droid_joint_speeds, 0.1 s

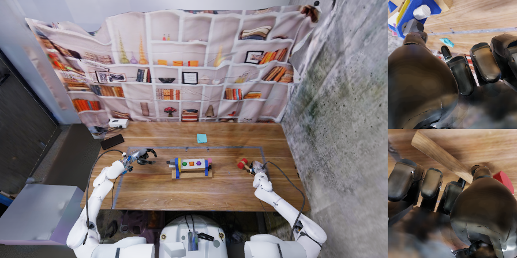R joints -46 -69 -31 -112 8 -52 -5, 561 -391 42, 40 40 -82, -71 71 0, 16, tips 44 -153 236, 46 -178 234, 36 -146 143, 59 -145 137, 72 -151 119. L joints 43 61 20 -85 -11 -20 -26, 568 253 181, -8 -73 -67, 99 1 -13, 31, tips -44 153 224, -44 196 223, -21 159 126, 2 160 127, 18 171 111. Camera -65 37 1289, 62 -3 -78, -2 -100 2

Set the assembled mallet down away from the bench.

[0.03, 0.04, -0.06, 0.11, -0.07, 0.07, -0.04, 1.00, 0.000, 0.000, 0.000, 0.000, 0.000, 0.000, 0.000, 0.000, 0.000, 0.000, 0.000, 0.000, 0.000, 0.000, 0.000, 0.00, 0.00, 0.00, 0.00, 0.00, 0.00, 0.00, 0.66, 0.000, 0.000, 0.000, 0.000, 0.000, 0.000, 0.000, 0.000, 0.000, 0.000, 0.000, 0.000, 0.000, 0.000, 0.000]
